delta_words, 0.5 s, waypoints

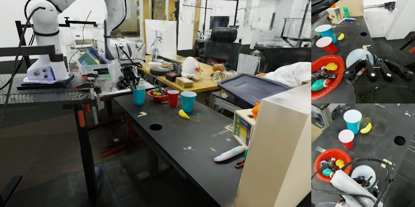R -142 435 1218, 31 57 -76, -92 0 -38, 24. Camera 548, 0 40 92, 100 -1 0

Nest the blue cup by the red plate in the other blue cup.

R left 3 tipaway 0 close 24
